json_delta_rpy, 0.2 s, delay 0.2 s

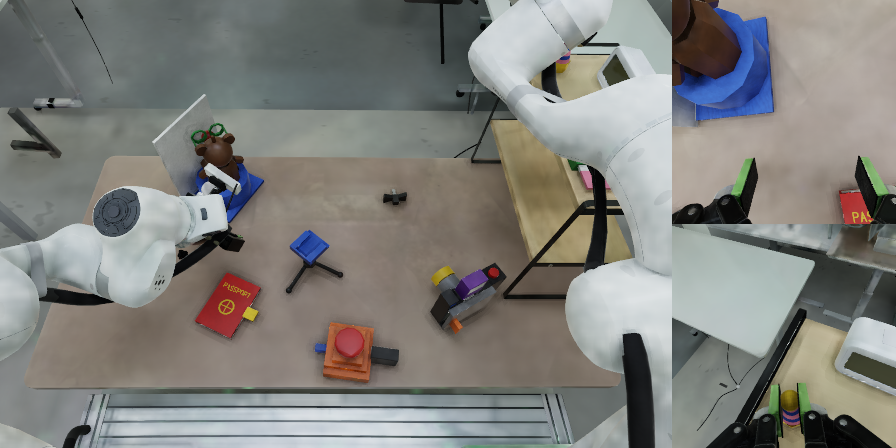R 712 -449 410, 38 -67 -64, -87 -50 1, 18. L 476 234 97, 46 -17 -87, -53 -84 -11, 86. Camera -2 3 879, 53 -2 -85, 0 -100 2

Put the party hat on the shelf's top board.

{"right": {"position": {"x": -0.2, "y": 0.0, "z": 0.5}, "grip": 0.50}, "left": {"position": {"x": 8.1, "y": 0.7, "z": 7.9}, "rotation": {"roll": -0.6, "pitch": 0.4, "yaw": 3.7}}}
